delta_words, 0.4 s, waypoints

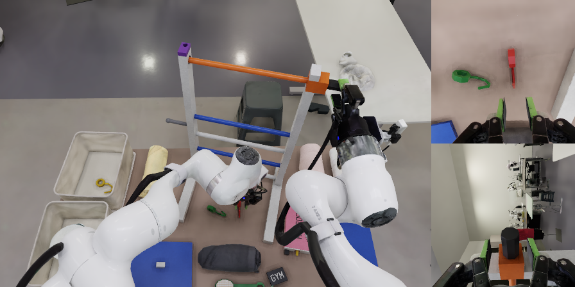R 312 626 571, -1 0 100, 0 100 0, 55. L 88 1130 470, 0 100 -1, 100 0 0, 32. Camera 1233, 0 84 55, 100 0 0

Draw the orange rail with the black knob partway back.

R up 1 away 20 tipaway 0 open 1 L right 0 tipaway 0 close 1
